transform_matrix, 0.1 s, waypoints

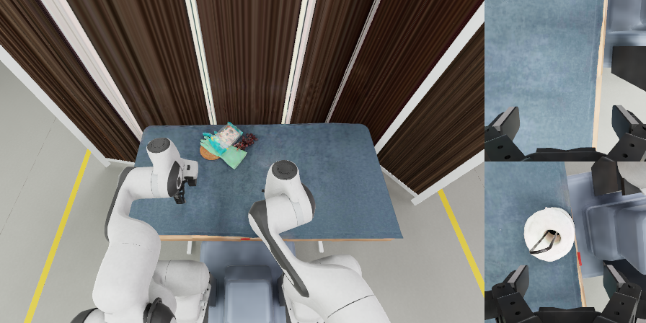R 234 -108 336, 1 1 -100, -98 18 -1, 71. L 328 249 315, -1 -2 -100, -100 -3 1, 85. Camera -100 -11 1263, 51 2 -86, 0 -100 -2
right matrix: -0.178 -0.984 0.009 0.234 -0.984 0.178 0.008 -0.108 -0.009 -0.008 -1.000 0.336; gripper: 0.071
left matrix: 0.028 -1.000 -0.013 0.328 -0.999 -0.028 -0.016 0.249 0.015 0.014 -1.000 0.315; gripper: 0.085

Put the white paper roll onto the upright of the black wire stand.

right matrix: -0.177 -0.984 0.009 0.233 -0.984 0.177 0.001 -0.110 -0.003 -0.009 -1.000 0.362; gripper: 0.085
